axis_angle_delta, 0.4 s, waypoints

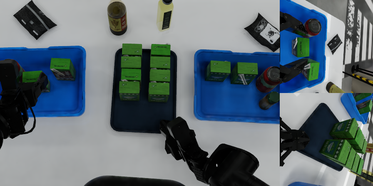R 373 -79 20, 60 40 -69, 56 -83 1, 0. L 495 340 117, 71 6 -71, 9 -100 1, 70. Camera 134 -10 1176, 28 1 -96, 3 -100 0

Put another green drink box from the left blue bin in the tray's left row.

right position: -0.7 -0.4 -0.8; rotation: -0.59 0.80 0.09 1.2
left position: -0.1 0.0 -3.1; rotation: 0.40 0.04 -0.92 0.2; gripper: 7.1
